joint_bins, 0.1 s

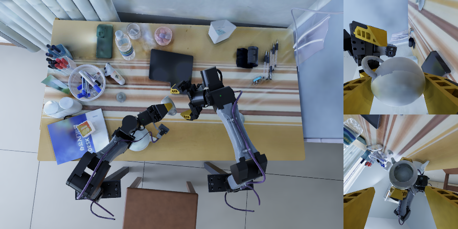R joints 16 109 98 -63 -50 78, 360 -78 200, -3 78 -62, -82 -37 -42, 93. L joints -35 110 46 62 30 100, 354 -38 159, 42 -91 -3, 13 10 -99, 73. Camera 225 -36 1173, 9 -1 -100, -5 -100 1

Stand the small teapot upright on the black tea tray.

128 128 128 128 128 128 255 128 128 128 128 128 128 88
